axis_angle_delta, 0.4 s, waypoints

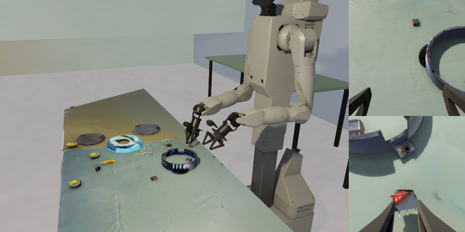R 584 -27 56, 44 28 -85, 52 -85 -1, 28. L 607 282 164, 80 6 -59, -3 -99 -14, 89. Base. Camera 1308 1669 898, -32 -88 -34, -94 34 0

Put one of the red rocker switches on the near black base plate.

right position: 5.1 -12.5 1.0; rotation: -0.02 -0.04 -1.00 7.3; gripper: 1.6
left position: 0.0 0.0 0.0
base: 0.0 0.0 0.0
